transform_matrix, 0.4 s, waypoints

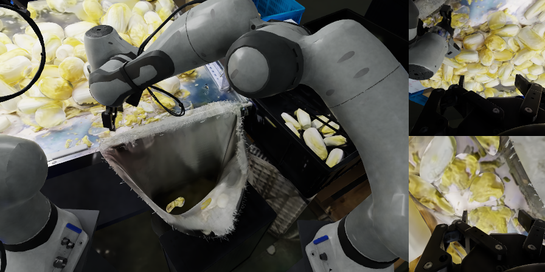R 406 301 7, 0 10 -99, -100 6 1, 87. L 350 431 404, 47 1 -88, -2 100 0, 88. Camera -194 -10 710, 62 0 -79, 4 -100 2
right matrix: -0.064 -0.998 -0.004 0.406 -0.992 0.064 0.105 0.301 -0.104 0.010 -0.994 0.007; gripper: 0.087
left matrix: -0.880 -0.021 0.475 0.350 -0.020 1.000 0.007 0.431 -0.475 -0.003 -0.880 0.404; gripper: 0.088

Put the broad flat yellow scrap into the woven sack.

right matrix: -0.067 -0.998 0.002 0.408 -0.992 0.067 0.104 0.301 -0.104 0.005 -0.995 0.007; gripper: 0.033
